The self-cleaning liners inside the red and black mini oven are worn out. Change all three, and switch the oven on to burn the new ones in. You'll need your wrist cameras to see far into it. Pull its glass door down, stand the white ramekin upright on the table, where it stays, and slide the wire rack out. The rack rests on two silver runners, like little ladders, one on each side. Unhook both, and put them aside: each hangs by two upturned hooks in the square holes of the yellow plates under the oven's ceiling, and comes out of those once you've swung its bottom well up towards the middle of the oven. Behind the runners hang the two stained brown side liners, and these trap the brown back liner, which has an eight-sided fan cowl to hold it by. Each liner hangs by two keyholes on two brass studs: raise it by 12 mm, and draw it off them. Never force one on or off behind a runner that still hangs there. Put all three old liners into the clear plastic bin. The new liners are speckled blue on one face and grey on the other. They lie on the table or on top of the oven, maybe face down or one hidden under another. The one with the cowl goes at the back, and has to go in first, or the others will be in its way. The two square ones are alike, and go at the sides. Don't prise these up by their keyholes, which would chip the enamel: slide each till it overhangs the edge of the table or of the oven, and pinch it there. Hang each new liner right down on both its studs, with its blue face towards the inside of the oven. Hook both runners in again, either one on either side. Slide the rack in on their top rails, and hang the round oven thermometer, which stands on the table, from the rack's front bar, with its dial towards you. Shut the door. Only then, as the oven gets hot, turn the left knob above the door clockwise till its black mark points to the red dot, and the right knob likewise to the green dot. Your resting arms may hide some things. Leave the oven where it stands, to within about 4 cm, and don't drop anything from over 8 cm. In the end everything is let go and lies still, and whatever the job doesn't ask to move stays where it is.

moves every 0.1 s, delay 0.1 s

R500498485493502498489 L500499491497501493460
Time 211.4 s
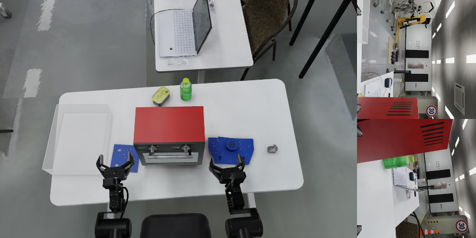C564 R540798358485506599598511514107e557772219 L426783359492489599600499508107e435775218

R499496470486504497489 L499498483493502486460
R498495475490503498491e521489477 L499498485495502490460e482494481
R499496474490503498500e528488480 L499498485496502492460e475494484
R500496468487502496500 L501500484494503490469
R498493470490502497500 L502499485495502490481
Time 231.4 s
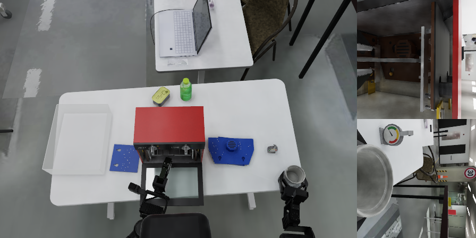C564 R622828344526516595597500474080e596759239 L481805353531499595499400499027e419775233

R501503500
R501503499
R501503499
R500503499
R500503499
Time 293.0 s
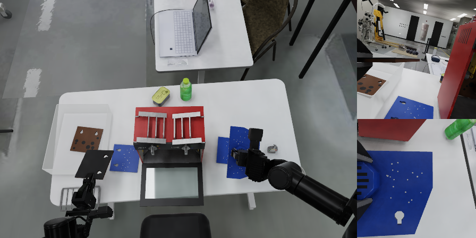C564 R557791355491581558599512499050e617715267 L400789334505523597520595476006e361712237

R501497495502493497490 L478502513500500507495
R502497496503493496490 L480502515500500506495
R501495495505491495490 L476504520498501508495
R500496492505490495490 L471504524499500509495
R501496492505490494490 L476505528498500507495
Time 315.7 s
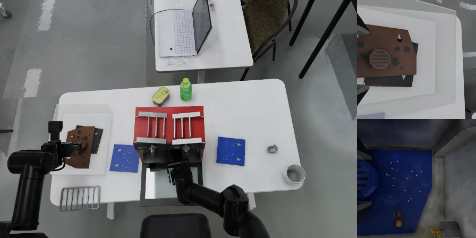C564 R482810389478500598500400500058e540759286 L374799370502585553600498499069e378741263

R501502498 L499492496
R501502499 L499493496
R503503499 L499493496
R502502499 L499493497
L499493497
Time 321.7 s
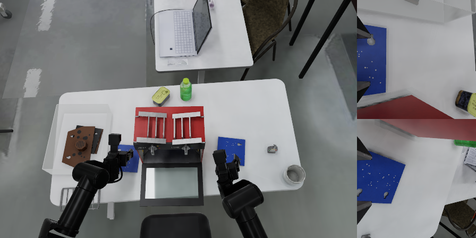C564 R548807357516563576595470505058e568773243 L426822370505579561600499493060e396760262

R515516526495507512500
R514512523496506509500e500498526
R511512523496507509500e502496527
R513513524496507508500
R513511522497506507500
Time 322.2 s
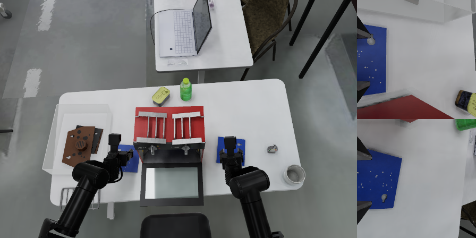C564 R553815368513572568599486496058e565772254 L426822370505579561600499493060e396760262

R506510518497504507500
R504509514497504506500
R503506512498503505500
R502505510499503505500e509494512
R503504508499502504500e512494510
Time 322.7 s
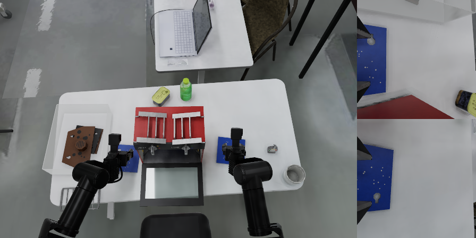C564 R554820374508577564600497491058e564771262 L426822370505579561600499493060e396760262

R508504506499502501500
R504503507499502501500
R502504507499502502500
R502503507499501503500e507495508
R501502504e508496505
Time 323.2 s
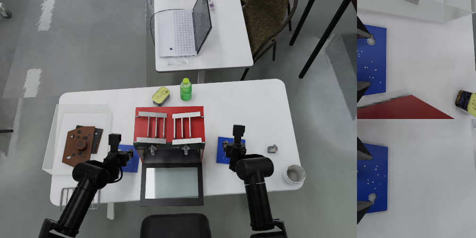C564 R555822377508578562599499488058e565769266 L426822370505579561600499493060e396760262

R505500501
hold
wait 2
R503505514499500500500 L501505514499501500500
R504510528497500500500 L503510528498501501500
R505509536497501500500 L504509536498500501500
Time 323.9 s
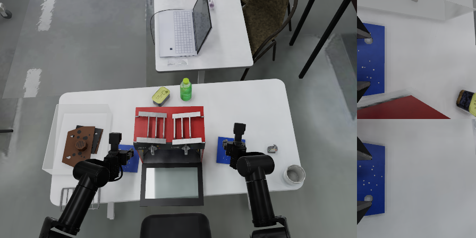C564 R557825382507580559599500488058e566766271 L427825375506581559600499492060e399759266

R502502526 L504503525
R500508523e500484526 L502508523499499501500
R502518526499499501500e497479532 L501518526498500501500
R506515520 L503515521
R503508513 L500510511
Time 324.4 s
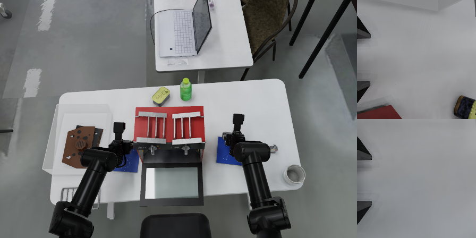C564 R559831394507581558599500488058e564759284 L428831388506582557600499492060e407756278

R497512505 L499513504
R496511492 L499511491
R496504483499500500500 L499504482
R499503470498500500500e516514473 L497502470498500500500
R503504462497501500500e520515468 L497503463497500501500
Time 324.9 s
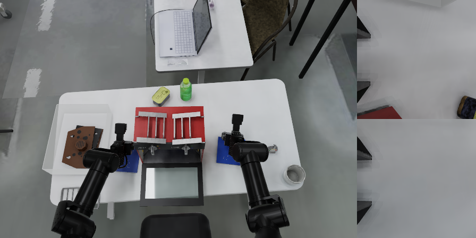C564 R556833391506581558599501487058e565760282 L429833383506582557600499492060e407757276

R506506457496500499500 L498504460497500501500
R504507457496500500500 L499505459497500501500
R504505458497500500500 L498505459497500501500
R503505458497500500500 L499504459497500500500
R503505458497500500500 L498503459497500500500e491509468
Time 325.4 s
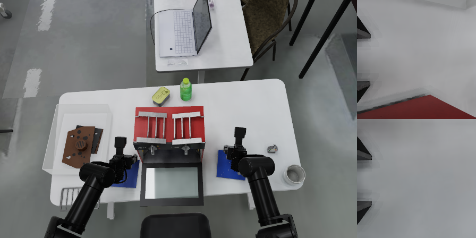C564 R558833372507584554599500487058e573766267 L430834365506585553600499492060e400762262

R503505458497500501500 L498504459497500501500e493508468
R504505458497500501500 L498504459497499501500
R504505458496500500500 L499504459497500501500
R503505466 L498503467
R502504474 L498503474
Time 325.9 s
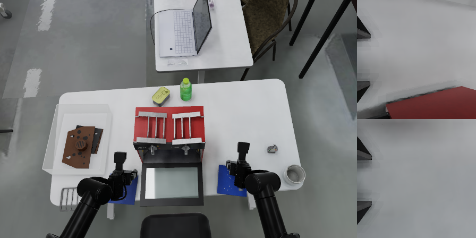C564 R560834354506586551599500488058e577769251 L431835347505587550600499492060e396764248

R501493486504503505500 L498492486502497494500
R501484493508506511500 L498483494504494487500
R501483490509508514471 L494482492505492485470
R499488484509508514471 L493486486505492485470
R496496473508507514480 L491495473504493485479
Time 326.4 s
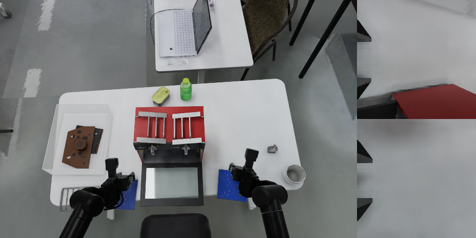C564 R560827350497580560597517481042e578769239 L431828343516581557598481499043e392763237

R495502465508507513495 L489500466504493486494
R495505460508508513500 L488504460504492486500
R494506458508508514500 L489504459504492485500
R495506457508507514500e493483448 L488505459503493485500
R496505457507507513500e495480452 L488505459503493485500
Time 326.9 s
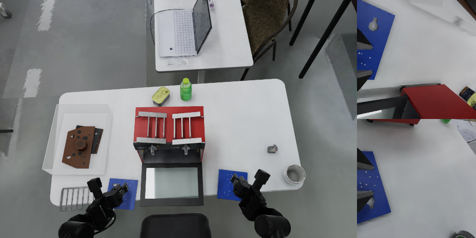C564 R557825334486564575584548474030e574765213 L427826326530566569587451508030e391757212

R494506457507507513500 L488504460504492486500e512487455
R493505459508508514500 L489504460504492485500e516487457
R497506472503505508500e499485477 L493504474501495492500
R499506475502504507500e506485483 L491505477500495493500
R497501477505503507500 L493499479503495491500
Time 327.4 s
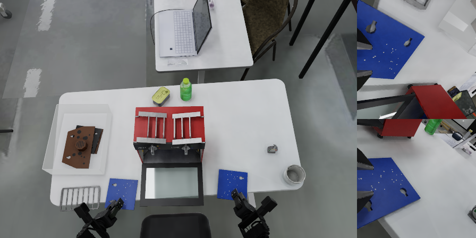C564 R555825320482552584570566474030e571758197 L424826312536552577573433512030e396752195

R496506473504504508500 L492504475502495491500
R498505483502503505500e504491491 L495503484500497495500
R499503486501503504500e510491495 L495502488500498497500
R498501487502502504500 L496500489502498496500
R497503486502502504500 L496502487501498495500
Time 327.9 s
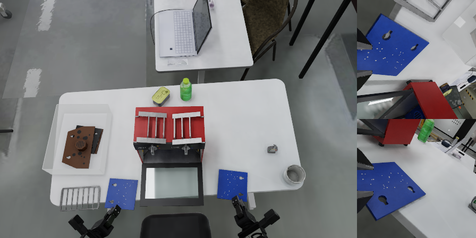C564 R554826312482545588561575475030e573753192 L423826305537545581565425512030e399749189

R498503488502502503500 L496502489500498496500
R499502490502502503500e509494498 L496501491501498497500
R499502490501502503500e512494499 L497501491501498497500
R498503490501500502500 L497502491500498497500
R498502491501500503500 L497501492500498498500
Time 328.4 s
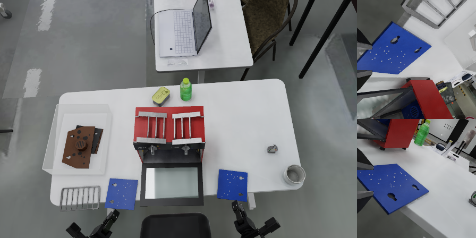C564 R554826308482540590556579476030e574751190 L422826300537541583559420513030e401748187

R499502493 L498501494
R500501496 L499501497
R500501498 L499501499
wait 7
R500503501505504506500 L499503500503497493500
R500507503509507512500 L499507502505494485500
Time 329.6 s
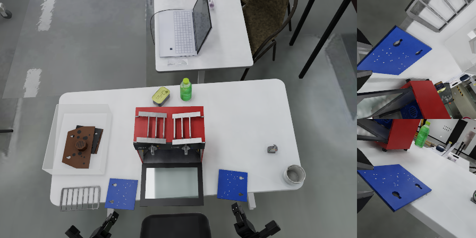C564 R554827306482537591552582477030e573751190 L421826299537537585555417512030e404749186

R499510504510509514500 L499511503505492483500
R499508506510509514500e493515514 L500509505506492483500
R498509506510509515500e498515517 L500509505506492483500
R497509506511507514500 L499509505505492483500
R499509507511507513500 L499509505505492483500
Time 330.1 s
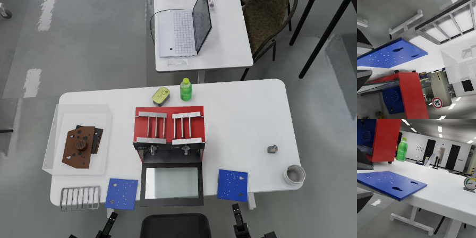C564 R553831307489516598524596487030e567758195 L420831300532516593525404508030e410756191

R498509506510508514500 L500509505506492483500
R498509509510508514500e497516522 L501509508505492484500
R498508512509507513500e501516526 L502509511505493485500
R498506523506502507500 L505507520504496491500e501514523
R500504531503501502500 L507506529501498497500e497512524
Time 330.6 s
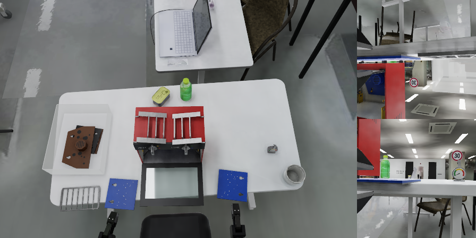C564 R553836311500501600501600499030e563765204 L421836304522500598500400500030e416764198

R500500529 L508501527
R499499523e511506518 L506499521
R500499513500500500469e512502511 L503500511500501499470
R499498507500498499469 L502500505500500499470
R500499503500499500481 L500500501500500500481
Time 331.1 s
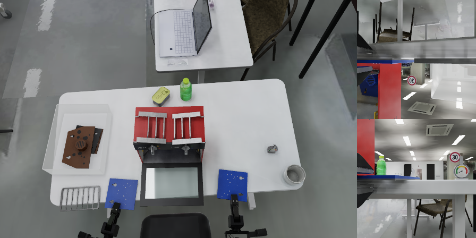C564 R552836320501499600501600501006e564768211 L423836312522499597499400499006e415767204

R500502501499499500495 L500501500500500500495
R500502500499499500495 L500501500500500500495
R500502500499500500495 L501502500499500500495
R500485500 L501484501
R500468500 L501466500
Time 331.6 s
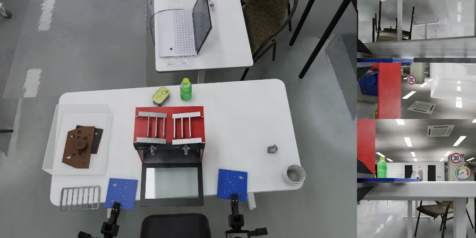C564 R552835320501501600500600499006e567767210 L423835312522501597499400501006e414765202

R496456498501496500495 L499452499502501505495
R491455497501492499495 L498452499503501509495e485477474
R484457495501487499495e534478485 L498453500504502513495e485478478
R478460494501483500495e538478491 L500457500504503517495
R474463494501481500495 L501460501504502518495
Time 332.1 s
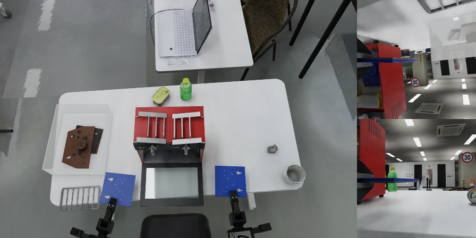C564 R546814319484500599500600500006e577758202 L422812313524502597518402497006e410757191

R474463494501482499495 L502463502504502517495
R475462495501482499495 L509468502504502517495
R475462495501481499495 L514472502504502517495
R477464496501482499495 L523478502504502516495
R478467496501483500495 L527483502504501515495
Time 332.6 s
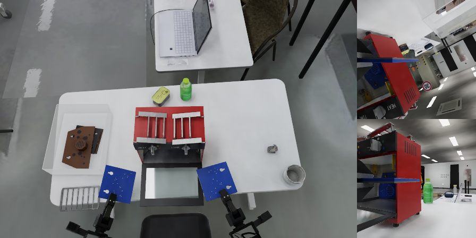C564 R533797316455500589500600500006e593748204 L427798314526506596549413492006e410752186

R484476496501488500495 L522488501503501510495
R485476497501489499495 L526492502503501509495
R482474496500487500495 L532494502504501513495
R484474497501488500495 L532493503504501510495e506507504
R492486498501494499495 L531494503504500510495e504507506
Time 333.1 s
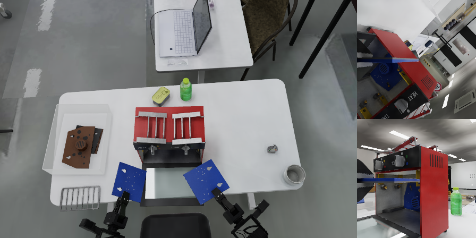C564 R526786314438499579500600500006e602742208 L439796315526508596566425489006e414753185

R497495499 L535496503504501512495
L534498503503501510495
R500498500 L532498507504500511495
R500498500 L534498510504500514495e506515516
R499498501 L523497508503500508495e495510515
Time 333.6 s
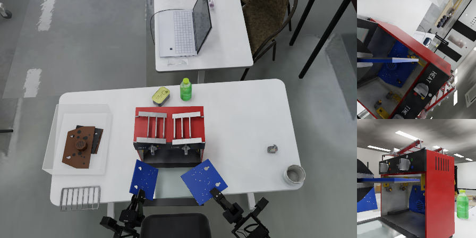C564 R525784313436500577500600501006e604740210 L456796318523511597583445486006e420759189

R499498501 L518498516503500510495
L518503525503497516495
L517502534504496517495
L512502537503495516495e503522538
L506499525502497509495e491514531
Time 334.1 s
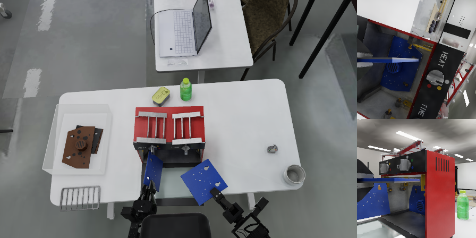C564 R524784313436500577500600501006e605740210 L462798328516514598594466490006e422766198

L508498525503499509495
L506504531502497513495
L506500529503497511495e501512531
L502497530503498508495e495509533
L500500532501499508495
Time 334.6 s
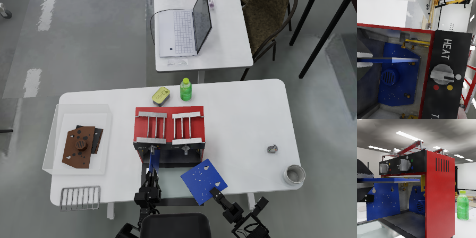C564 R524783314436499577500600501006e605740210 L464800342507514599599486495006e422772214

L498498532501498507495
L498497527502498505495
L497498523501498503495e494503526
L496498519500498503495e490501524
L499496516501500503495
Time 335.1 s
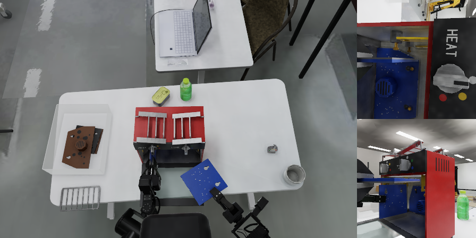C564 R524783314436499577500600501006e605740210 L462801354502515599600495498006e421775225

L500497513
L499499510501500501495
L499498509e494499513
L499498509501500501495e492499514
L499497510501500502495
